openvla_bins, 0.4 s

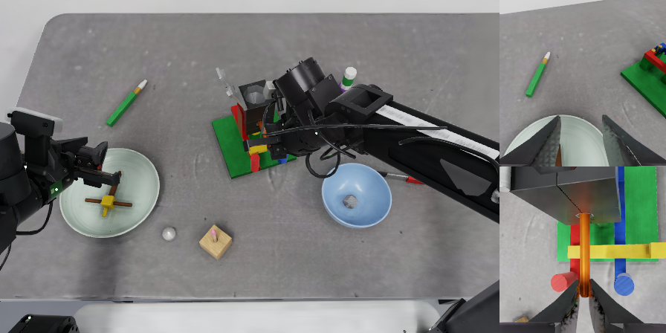R 43 -35 670, -37 13 92, 91 -15 39, 7. L -245 -33 574, 21 -45 87, 97 23 -12, 31. Camera 713, 0 -46 -89

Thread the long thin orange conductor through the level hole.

124 118 133 128 128 128 0 128 128 128 128 128 128 92
